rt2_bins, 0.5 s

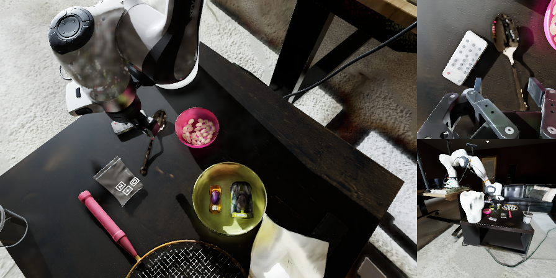R 636 -78 73, -11 -8 -99, -33 94 -4, 68. Camera 731 295 682, -30 -33 -89, -74 67 0

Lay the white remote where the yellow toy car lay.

0 143 105 130 122 126 72 53
